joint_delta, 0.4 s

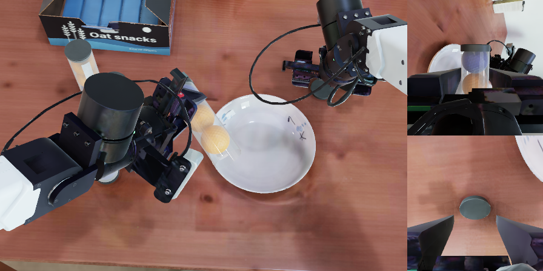R joints 13 123 89 -36 8 20, 469 -198 24, 36 -4 -93, 12 99 1, 57. L joints -41 81 48 3 3 96, 324 29 168, 63 -58 -51, 32 -40 86, 41. Camera -3 6 741, 44 1 -90, 4 -100 1

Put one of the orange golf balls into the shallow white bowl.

R504486498482506507499 L500500500501500501459
